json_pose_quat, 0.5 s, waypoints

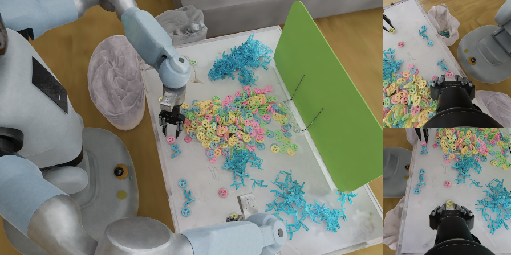R 522 -339 18, -1 30 -95, 100 1 -1, 29. L 378 3 19, -15 -25 -96, -87 50 1, 40. Camera 344 -481 1005, 11 45 -89, 97 -23 0
{"right": {"position": [0.522, -0.339, 0.018], "rotation": [0.109, -0.697, -0.701, -0.104], "gripper": 0.029}, "left": {"position": [0.378, 0.003, 0.019], "rotation": [0.129, 0.497, -0.855, 0.071], "gripper": 0.040}}

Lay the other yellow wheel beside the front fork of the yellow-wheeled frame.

{"right": {"position": [0.499, -0.274, 0.076], "rotation": [0.106, -0.686, -0.712, -0.104], "gripper": 0.018}, "left": {"position": [0.406, 0.059, 0.076], "rotation": [0.120, 0.525, -0.839, 0.076], "gripper": 0.046}}
